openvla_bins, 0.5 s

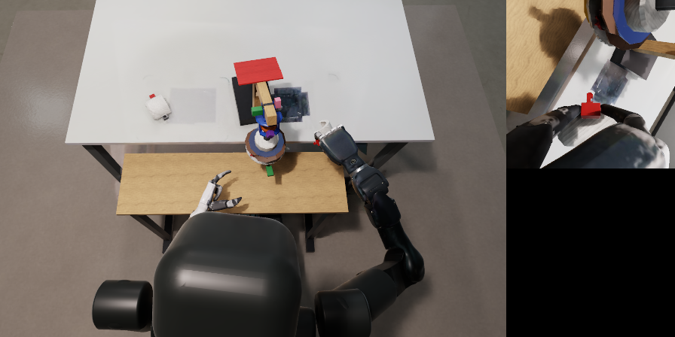R 197 -80 1016, -28 -24 93, -51 -78 -36, 18, tips -1 92 167, 6 135 172, -6 102 117, -26 105 118, -44 107 116. L -62 56 1114, 92 -35 18, -39 -87 30, 86, tips -7 55 180, -6 159 187, 9 98 122, 27 101 123, 45 104 119. Camera 1085, 0 -37 -93

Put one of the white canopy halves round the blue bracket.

118 115 90 148 64 128 0 128 128 128 128 128 128 128 128 128 128 128 128 128 128 128 128 128 128 128 128 128 249 128 128 128 128 128 128 128 128 128 128 128 128 128 128 128
